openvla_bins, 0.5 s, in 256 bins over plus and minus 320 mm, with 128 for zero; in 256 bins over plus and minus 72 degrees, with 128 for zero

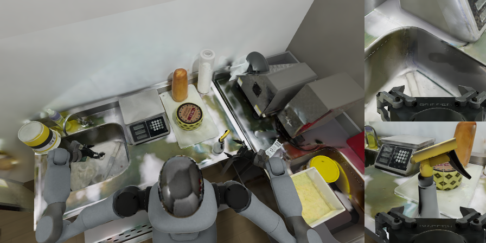R 287 153 1192, -69 -29 66, 63 -68 36, 102. L -554 189 1278, 32 -2 95, 84 47 -28, 101. Camera 1523, -1 -49 -87

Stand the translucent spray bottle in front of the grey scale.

113 123 142 128 128 128 255 128 128 128 128 128 128 254
